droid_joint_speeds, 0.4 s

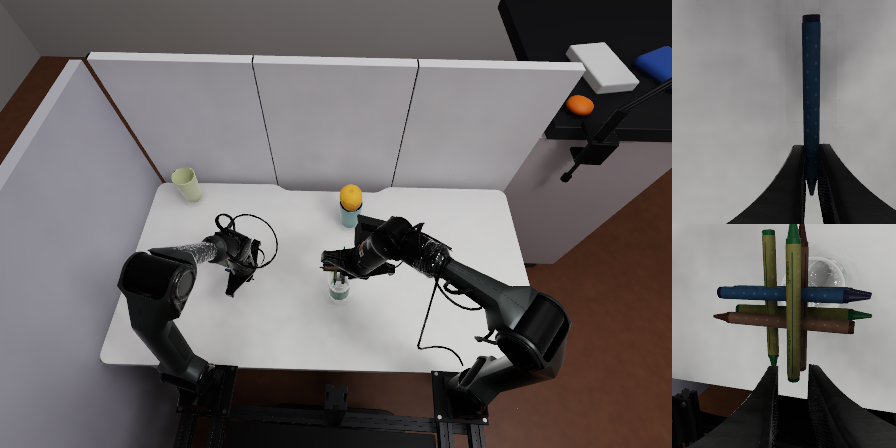R joints 48 89 -72 7 60 46, 221 -23 233, 8 33 -94, -2 -94 -34, 15. L joints -14 101 -46 10 34 -93, 278 253 54, 5 7 -100, 95 -32 2, 7. Camera -115 -3 1005, 52 1 -86, 3 -100 1

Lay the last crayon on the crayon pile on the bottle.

[-0.32, -0.13, -0.01, 0.21, 0.12, -0.36, 0.85, -0.21, -0.34, -0.12, -0.18, 0.34, 0.36, 1.00]
